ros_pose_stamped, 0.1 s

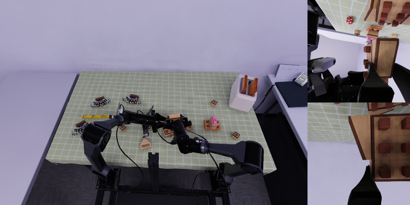R 270 -64 199, 87 12 -49, -14 99 -2, 63. L 263 -14 160, 6 -94 -33, 98 11 -15, 31. Camera -195 18 1016, 57 4 -82, 3 -100 -2
right_pose: {position: {x: 0.2702, y: -0.0637, z: 0.1988}, orientation: {x: -0.065, y: 0.860, z: 0.029, w: 0.505}}
right_gripper: {position: 0.0633}
left_pose: {position: {x: 0.2634, y: -0.0142, z: 0.1600}, orientation: {x: 0.508, y: 0.637, z: -0.430, w: 0.390}}
left_gripper: {position: 0.0309}

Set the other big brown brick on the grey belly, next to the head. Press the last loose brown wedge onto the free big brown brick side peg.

right_pose: {position: {x: 0.2704, y: -0.0661, z: 0.1965}, orientation: {x: -0.062, y: 0.862, z: 0.022, w: 0.503}}
right_gripper: {position: 0.0220}
left_pose: {position: {x: 0.2626, y: -0.0123, z: 0.1590}, orientation: {x: 0.505, y: 0.639, z: -0.433, w: 0.386}}
left_gripper: {position: 0.0000}
